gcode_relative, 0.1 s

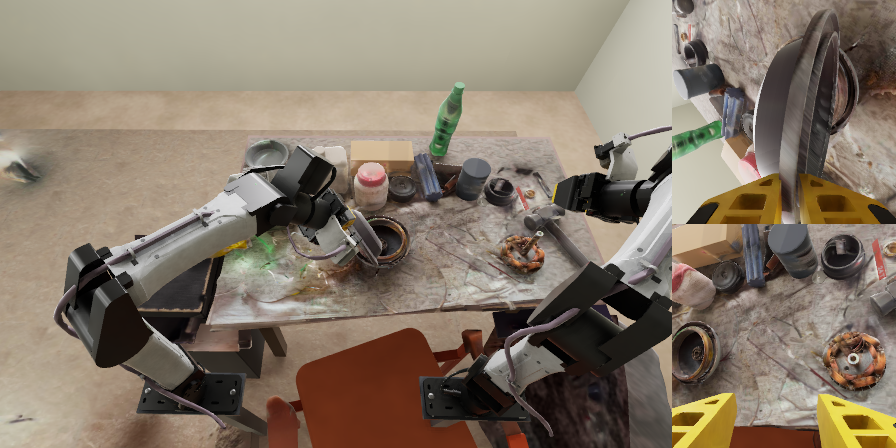R 299 -439 290, 59 27 -76, -1 -94 -35, 41. L 289 -26 217, 30 -57 -76, -38 66 -64, 7. Camera -128 -23 835, 56 2 -83, 2 -100 -1

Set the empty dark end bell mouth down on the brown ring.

T1 G91 G1 X0.0 Y0.0 Z0.0 A0.0 B0.0 C0.0 S41.8
T2 G91 G1 X5.0 Y3.5 Z-5.5 A-3.5 B-1.6 C-0.9 S0.0
